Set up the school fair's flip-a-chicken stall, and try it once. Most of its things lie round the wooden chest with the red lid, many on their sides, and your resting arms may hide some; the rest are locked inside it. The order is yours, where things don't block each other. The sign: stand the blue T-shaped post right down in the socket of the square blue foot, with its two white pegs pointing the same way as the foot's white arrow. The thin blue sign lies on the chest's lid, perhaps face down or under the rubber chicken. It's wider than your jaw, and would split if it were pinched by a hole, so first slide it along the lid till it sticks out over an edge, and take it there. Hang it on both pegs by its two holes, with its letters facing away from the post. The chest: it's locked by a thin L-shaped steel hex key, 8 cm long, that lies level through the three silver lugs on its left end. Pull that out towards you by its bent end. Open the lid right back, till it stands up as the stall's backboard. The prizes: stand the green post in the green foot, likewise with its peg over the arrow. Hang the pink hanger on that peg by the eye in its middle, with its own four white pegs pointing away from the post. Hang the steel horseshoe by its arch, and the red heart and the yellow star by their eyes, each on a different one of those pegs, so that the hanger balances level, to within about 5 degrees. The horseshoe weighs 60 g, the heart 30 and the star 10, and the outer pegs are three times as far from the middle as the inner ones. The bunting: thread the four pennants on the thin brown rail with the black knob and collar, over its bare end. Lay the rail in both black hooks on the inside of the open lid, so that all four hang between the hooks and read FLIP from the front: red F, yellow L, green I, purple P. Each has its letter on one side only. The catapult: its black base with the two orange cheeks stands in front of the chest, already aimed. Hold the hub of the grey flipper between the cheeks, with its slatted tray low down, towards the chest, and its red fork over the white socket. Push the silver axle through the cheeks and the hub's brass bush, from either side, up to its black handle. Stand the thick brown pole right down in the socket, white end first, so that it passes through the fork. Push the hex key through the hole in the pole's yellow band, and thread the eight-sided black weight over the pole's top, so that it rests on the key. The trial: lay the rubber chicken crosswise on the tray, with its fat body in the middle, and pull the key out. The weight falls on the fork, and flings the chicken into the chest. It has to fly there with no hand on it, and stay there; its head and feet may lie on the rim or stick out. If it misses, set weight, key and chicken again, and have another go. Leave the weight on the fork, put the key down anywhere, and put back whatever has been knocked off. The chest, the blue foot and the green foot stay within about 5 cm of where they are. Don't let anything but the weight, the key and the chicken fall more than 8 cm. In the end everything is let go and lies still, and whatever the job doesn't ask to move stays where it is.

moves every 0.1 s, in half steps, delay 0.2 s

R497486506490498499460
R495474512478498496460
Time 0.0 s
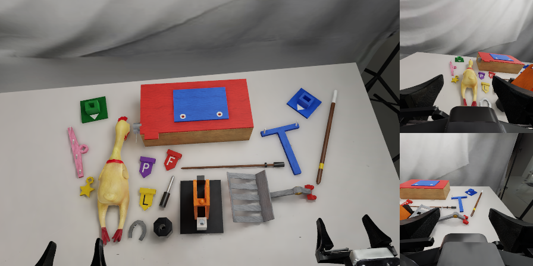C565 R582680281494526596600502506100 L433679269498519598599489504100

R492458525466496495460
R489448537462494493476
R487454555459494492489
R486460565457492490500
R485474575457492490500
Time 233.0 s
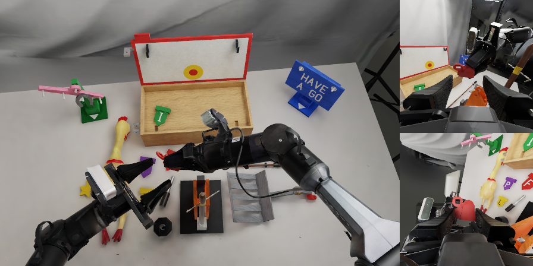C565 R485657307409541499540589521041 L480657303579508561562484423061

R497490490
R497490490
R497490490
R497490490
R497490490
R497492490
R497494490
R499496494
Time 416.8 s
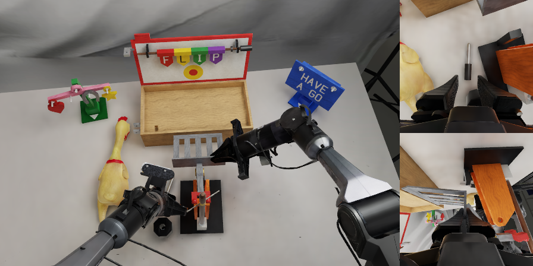C565 R510689321421560487504484401004 L475712300509595529596500472039

R499488506
R499488506
R500488504
R500488504
R500488504
R499486506
R499486506
R498488504
R498490504
R500492504
R500492504
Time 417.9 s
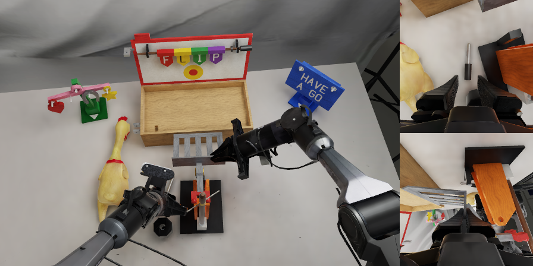C565 R510689322421560489503485401004 L475712300509595529596500472039

R500492504
R500492504
R500492504
R500492502
R500492502
R500496502
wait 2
L500518504
L501532506
L501532508
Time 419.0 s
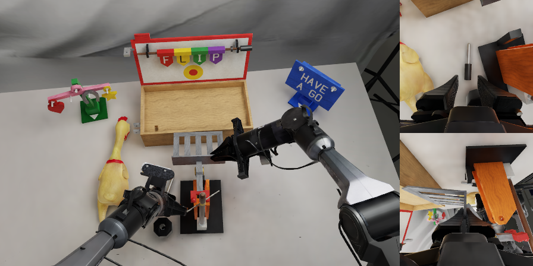C565 R510688322421560490502486401004 L475713300509595529596500472039

L501528508502498498500
L501524508
L501524508
L499520508
L499514506
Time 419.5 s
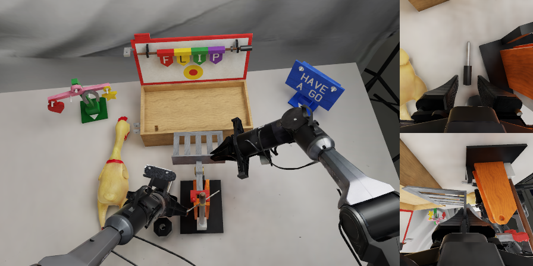C565 R510688322421560490502486401004 L475719301509595530596499472039

L497512506
L497514506500496500500
L497516506
L497514506
L500508504
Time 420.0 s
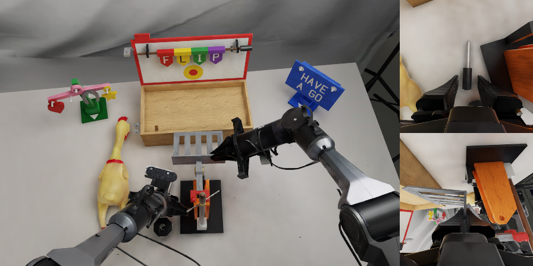C565 R510688322421560490502486401004 L476723302509595529596500473039

L500502504
hold
L498498504
L498498504
L498498504
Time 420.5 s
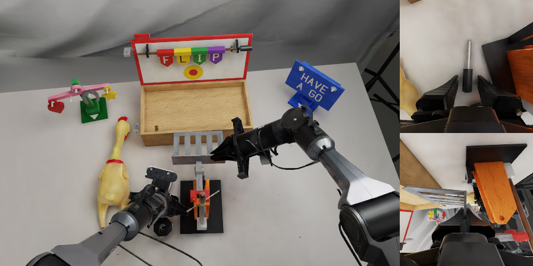C565 R510688322421560490502486401004 L476724302509595530596500473039

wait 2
L500500502500500500461
L500500502500500500461
L500500502500500500477
L500498502500500500484
L500500502500500500484
L500500502500500500484
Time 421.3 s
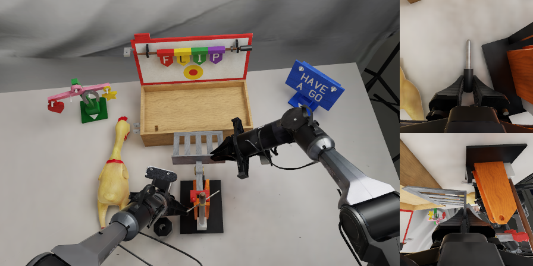C565 R510688322421560490502486401004 L476724302509595529596500473017

L500482502
L500466502
R505496492 L500448502
R509492487504502500496 L502438504
R507494489 L502450504
R504500482 L502460502
R502506478 L502466502
R502506482 L502472502
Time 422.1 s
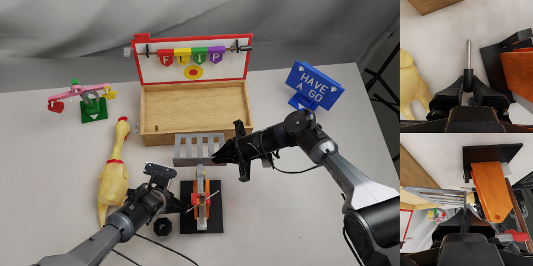C565 R511687319420560491500486401004 L475716302508595529596501472017

R501510488 L502480502
R499514494 L502486502
R498518496 L502488502
R498514496 L502488502
R498516498 L502488502
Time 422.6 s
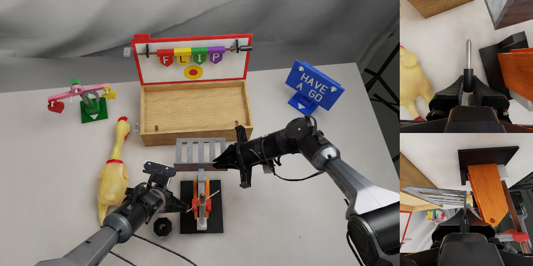C565 R511689317420560492500487401004 L475714302508595529596501472017

R500520498 L502490502
R500522500 L502494502
R500520500
R500516500
R500514500
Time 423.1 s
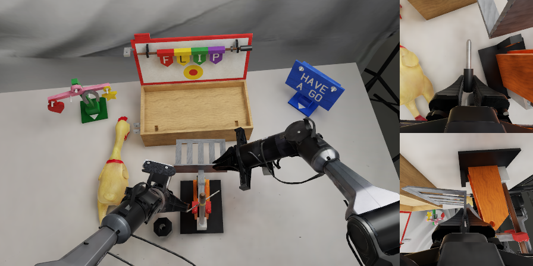C565 R511691316420560493500488401004 L475712302509595529596500473017

R500514498
R500514498
R500514500
R500514500
R500512500
R500512500
R500512500
R500512500
R500514500
R500510500
R500506500
hold
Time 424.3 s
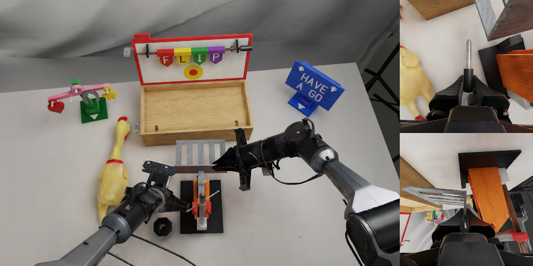C565 R511692316420560492500488401004 L475712303509595529596500473017

hold
hold
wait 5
R498506500 L482484496508502497490
R498514500 L464468493514504495490
R498518500 L451452490525508492490
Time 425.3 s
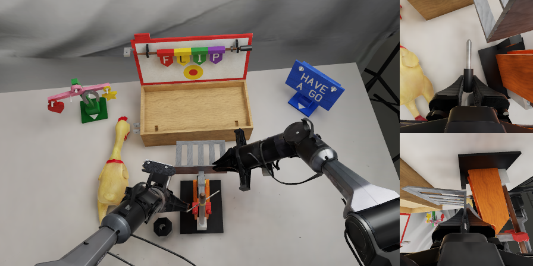C565 R511693316420560492501488401004 L475711303509595530596500473017

R500520500 L447444489533512493490
R500516500 L461456491529510494490
R500516498498500500496 L466456495532512497490
R500518498 L466452497536514497490
R500522498 L468446499542518500490
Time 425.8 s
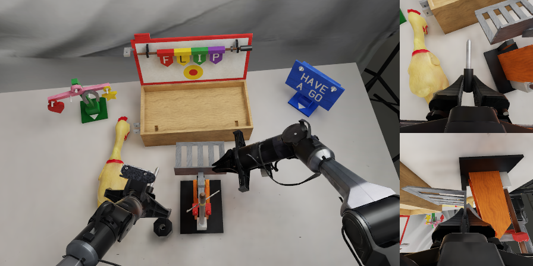C565 R511696317420560492501488401004 L465701301515587547594501467017

R500522498 L472444504544518504490
R500516500 L477444506546518506490
R500508498 L481444506545518508490
R500504498 L485442507547518512490
L487442507547518512490
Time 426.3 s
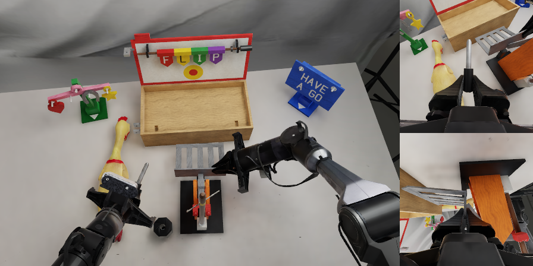C565 R511699317420560491501488401004 L459689301521570569590513459018

L492442505547518514490
L494442503545518516490
L498442504545516518490
L500442502544516520490
L502444500544514520490
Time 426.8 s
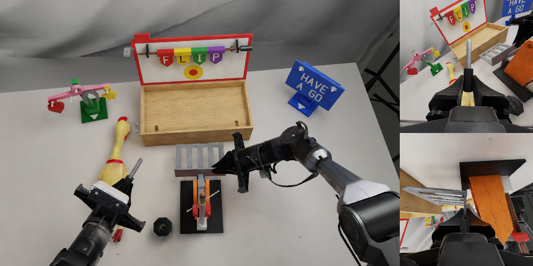C565 R511699316420560491501487401004 L457676302525548584582535456018

L502444500544512520490
L504446498544512520490
L506446499544512522490
L508450497542510522490
L510452495542510526490
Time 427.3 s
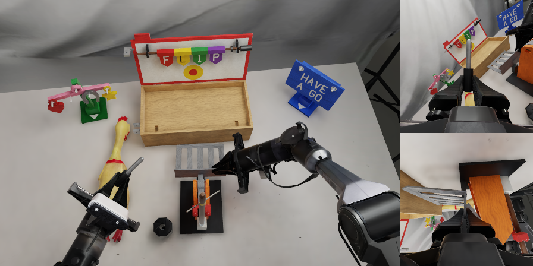C565 R511699316420560491501487401004 L457665303528525593571559463018

L512458495542508528490
L514464495540508528490
L518476496538508529490
L522490498533506533490
L526510500529506537490
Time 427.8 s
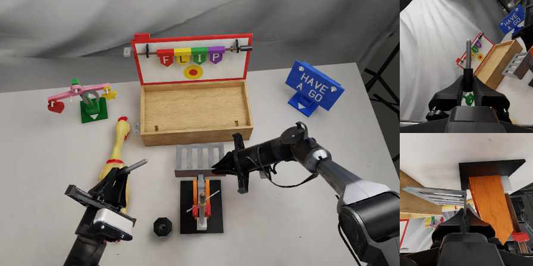C565 R511699316420560491501487401004 L459656302530503595555581480018

L528526502525506540490
L530552505514506541490
L532572503508506543490
L522558502503504530490
L516564497498504526490
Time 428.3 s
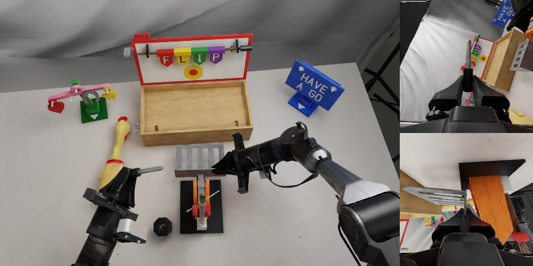C565 R511699316420560491501487401004 L465662304535500594528596490018

L516568497494504524490
L516576495492504525490
L510554495494502518490
L511544493495502514490
L513540493495502512490
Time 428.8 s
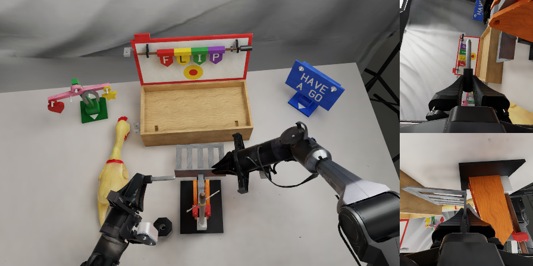C565 R511699316420560491501487401004 L468675304536510593509599486018

L513540491493502511490
L511536491495502510490
L509530493495500506490
L511520493
L515512493
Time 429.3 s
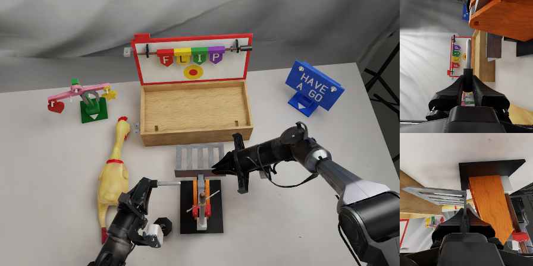C565 R511699316420560491501487401004 L470681303537515592502599483018

L516506495
L518504498
L518500500
L514500499
L508500501
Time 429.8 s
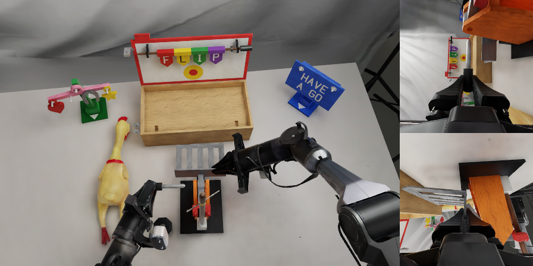C565 R511699316420560491501487401004 L473683303536517592501598482018

L504502500
L504502500
hold
hold
hold
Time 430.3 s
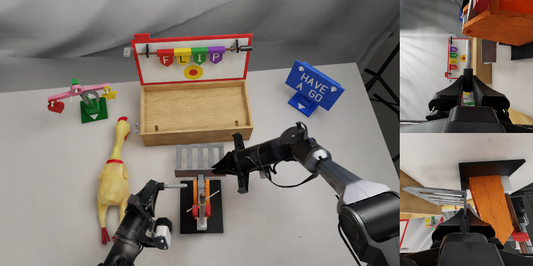C565 R511699316420560491501487401004 L474683303536517592501598482018

hold
hold
hold
hold
hold
hold
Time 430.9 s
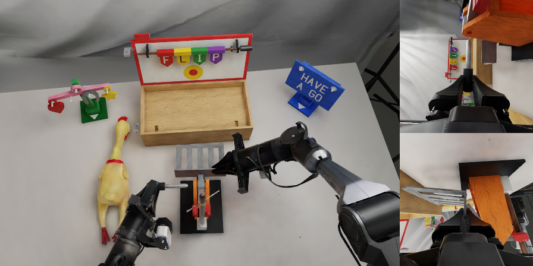C565 R511699316420560491501487401004 L474683303536516592501598482018

L504498496500502498490
L510498495500502496490
L510498495
L506498497
hold
hold
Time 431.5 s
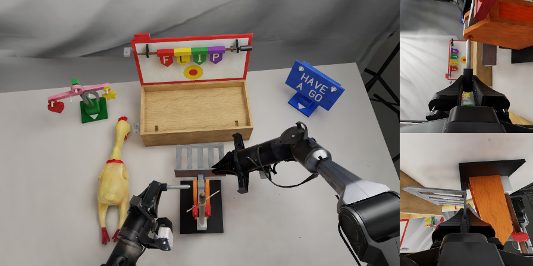C565 R511699316420560491501487401004 L476682302537515591502598482018

hold
L502502502500500502490
L506502503499498506490
L504504502499498506490
L502506500
L498508500
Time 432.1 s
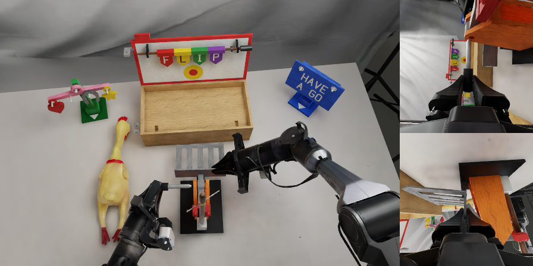C565 R511699316420560491501487401004 L476682303536515592502599483018

L500506498
L500506500
L500506500
L500506500
L500506498
L500506498
L500506500
L500506500
L498506500
L498506500
L500506500
L500504500
L500504500
L498504500
L498504500
hold
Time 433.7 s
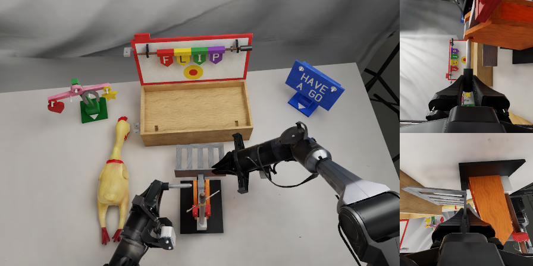C565 R511699316420560491501487401004 L477682303536516592502598483018

L500504498
L500504498
L498504500
L498504498
L498504498
L498504500
L498504500
L498504498
L498504498
L498504498
L498504498
L498504500
L498504498
L498504498
L498504500
L498504498
L498504498
L498504498
L498504500
L498504500
L498504500
L500504498
L500504498
L498504500
L498504500
L498504500
L500504498
L500504498
L500504498
L498504500
L498504500
L498504498
L500504498
L500504498
L498504498
L498504498
L498504498
L498504498
L500508498
L500510498496502504490
L500510498
L500508498
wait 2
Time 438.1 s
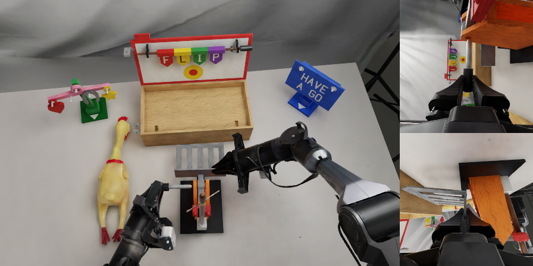C565 R511699316420560491501487401004 L477683302536518592500598481018

hold
hold
L504498498
L506494501502502498490
L506494501
L504494500
